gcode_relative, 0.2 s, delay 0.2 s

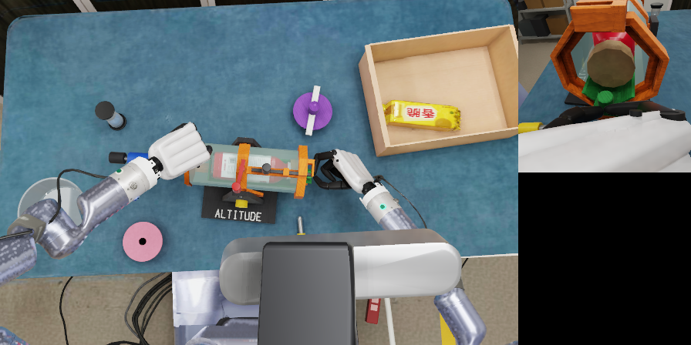R 384 -127 107, -8 93 -37, 100 6 -7, 0, tips -29 92 137, -31 108 139, -39 82 102, -49 85 83, -67 89 77. L 416 144 225, 1 0 -100, 39 -92 0, 22, tips 38 82 140, 43 120 138, 48 81 97, 58 84 76, 74 85 68. Camera 220 1 1124, 17 0 -99, -3 -100 0

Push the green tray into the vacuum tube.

T1 G91 G1 X-0.7 Y-16.5 Z1.8 A-0.1 B-0.3 C0.2 S0.0
T2 G91 G1 X0.0 Y0.0 Z0.0 A0.0 B0.0 C0.0 S9.3
